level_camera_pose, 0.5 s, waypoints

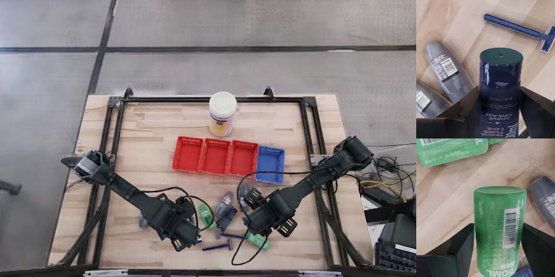R 197 955 128, 0 100 1, -74 -1 68, 38. L -133 926 89, 0 100 0, 55 0 -83, 29. Camera 1050, -1 91 41, 100 1 0
R549739282500600501426499568038 L467731272500600500555500417029

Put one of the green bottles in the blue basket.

R557736321500600501405500531023 L467731272500600500555500417018
